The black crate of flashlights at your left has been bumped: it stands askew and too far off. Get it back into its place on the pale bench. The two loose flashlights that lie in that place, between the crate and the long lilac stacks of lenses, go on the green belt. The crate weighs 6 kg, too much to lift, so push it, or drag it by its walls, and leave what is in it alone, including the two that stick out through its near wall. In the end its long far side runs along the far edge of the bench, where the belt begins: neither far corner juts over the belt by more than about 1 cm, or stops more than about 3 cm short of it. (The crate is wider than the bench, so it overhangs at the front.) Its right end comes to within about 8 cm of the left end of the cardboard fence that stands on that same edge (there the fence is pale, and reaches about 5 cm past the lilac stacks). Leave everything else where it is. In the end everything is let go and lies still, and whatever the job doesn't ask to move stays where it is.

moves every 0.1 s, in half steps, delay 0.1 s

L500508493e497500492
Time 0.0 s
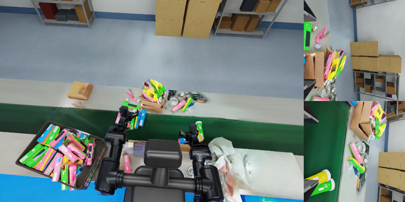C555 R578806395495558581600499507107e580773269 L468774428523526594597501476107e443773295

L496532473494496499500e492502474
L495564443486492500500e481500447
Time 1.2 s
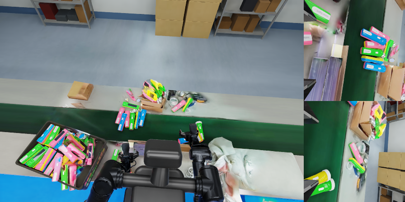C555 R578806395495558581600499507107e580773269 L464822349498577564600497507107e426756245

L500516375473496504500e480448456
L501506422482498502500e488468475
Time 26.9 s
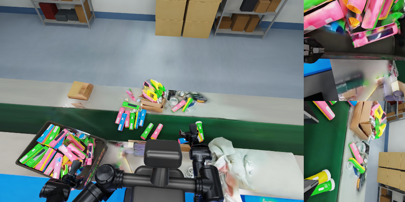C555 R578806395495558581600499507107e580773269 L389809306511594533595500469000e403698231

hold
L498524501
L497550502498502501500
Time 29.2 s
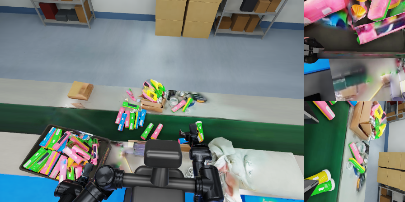C555 R578806395495558581600499507107e580773269 L403821305504595532596505473000e404707231

L555500499499496491500
L556500501500498490500
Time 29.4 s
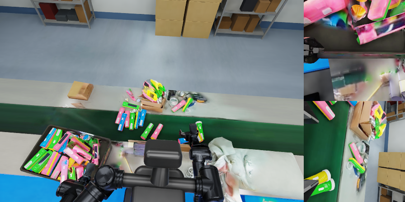C555 R578806395495558581600499507107e580773269 L405821305503595532597505475000e404707231

L556500501500498490500
L556500501499496491500
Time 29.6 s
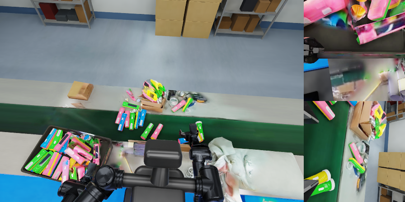C555 R578806395495558581600499507107e580773269 L408821305503595532597505476000e405708230

L558498500499496491500
L559498501499498488500
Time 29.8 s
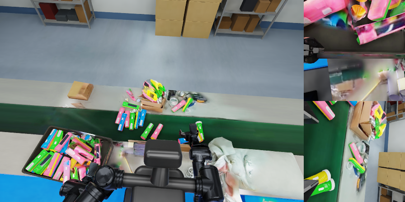C555 R578806395495558581600499507107e580773269 L410821305502595532597505478000e406709230

L558498500499498488500
L554498502499498491500e517520489
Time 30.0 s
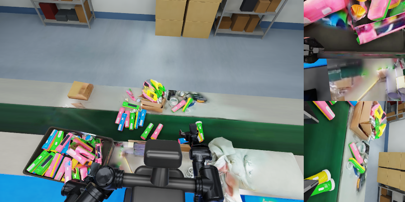C555 R578806395495558581600499507107e580773269 L413821305503595532598505479000e406710229

L554498502499496491500e518522490
L557498502500496490500
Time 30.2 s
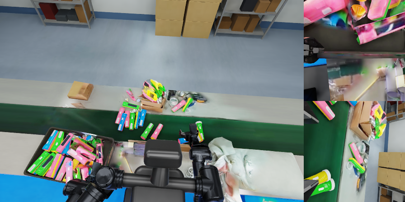C555 R578806395495558581600499507107e580773269 L415821305502595532598505480000e408712229

L555498503500498490500
L552498501500498490500
